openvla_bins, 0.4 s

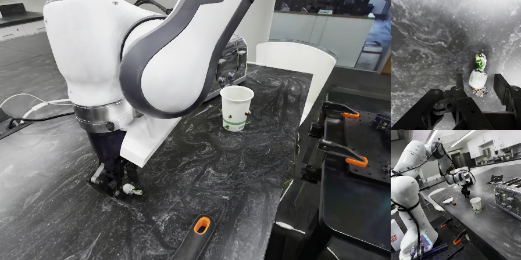R -142 117 466, 1 81 59, -36 55 -75, 44. Camera 385, 0 -81 -59

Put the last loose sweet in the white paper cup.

128 128 128 128 128 128 11
